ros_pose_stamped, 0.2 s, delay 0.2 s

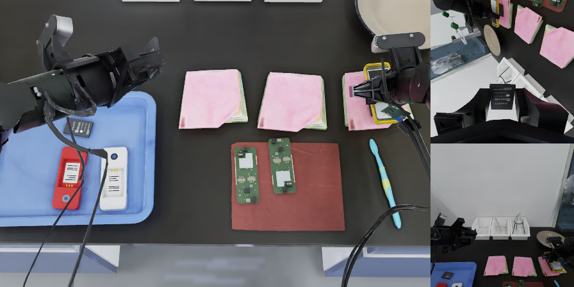R 435 -315 69, 46 1 -89, -8 100 -3, 48. L 345 98 296, 56 -69 -46, 2 56 -83, 33. Camera 5 -2 854, 38 1 -93, 0 -100 -1
right_pose: {position: {x: 0.4348, y: -0.3147, z: 0.0693}, orientation: {x: -0.043, y: 0.971, z: -0.006, w: 0.236}}
right_gripper: {position: 0.0475}
left_pose: {position: {x: 0.3454, y: 0.0980, z: 0.2962}, orientation: {x: -0.130, y: 0.844, z: -0.450, w: 0.262}}
left_gripper: {position: 0.0329}

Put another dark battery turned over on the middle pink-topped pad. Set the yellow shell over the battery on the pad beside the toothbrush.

right_pose: {position: {x: 0.4368, y: -0.3147, z: 0.0650}, orientation: {x: -0.034, y: 0.970, z: 0.000, w: 0.239}}
right_gripper: {position: 0.0027}
left_pose: {position: {x: 0.3109, y: 0.0581, z: 0.3454}, orientation: {x: -0.162, y: 0.797, z: -0.546, w: 0.203}}
left_gripper: {position: 0.0000}
